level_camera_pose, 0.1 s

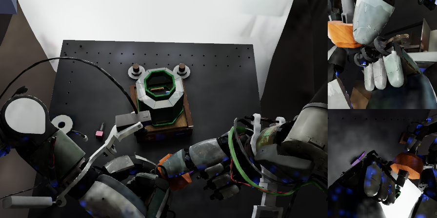R 23 543 168, -93 23 30, -31 -91 -27, 55, tips 39 111 69, 42 30 76, 23 74 2, 36 73 -13, 47 71 -29. L -8 557 149, 43 84 32, 54 4 -84, 24, tips 34 -96 76, 32 -43 79, 25 -73 17, 41 -70 5, 56 -67 -8. Camera 701, 0 89 46, 100 0 0
R506636292407523530469409473055t500500500i500500500m500500500r500500500l500500500 L498639287543584532554504416024t500500500i500500500m500500500r500500500l500500500

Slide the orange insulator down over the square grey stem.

R506636292407523530469409473057t500501500 L498639287544584531554503416000i500501500
